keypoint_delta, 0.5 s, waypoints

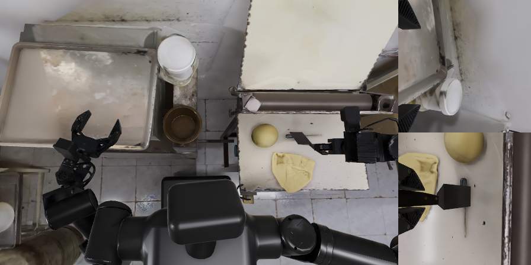R 501 871 99, 2 100 9, 100 -2 0, 25. L -316 771 209, 27 28 92, 96 1 -29, 103. Camera 1068, 2 98 18, 100 -2 0

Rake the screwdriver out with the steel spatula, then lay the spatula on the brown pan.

R500460472524495532473496531
